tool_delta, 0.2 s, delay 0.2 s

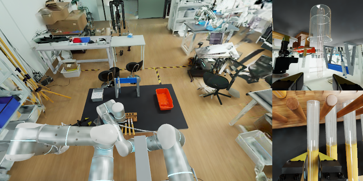R -160 1215 637, 1 100 5, 100 -1 -7, 18. L -475 1083 628, 76 14 63, -64 0 77, 44. Camera 1243, -1 72 69, 100 1 0

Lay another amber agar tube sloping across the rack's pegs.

R501498507500501500515 L500500500500500500501
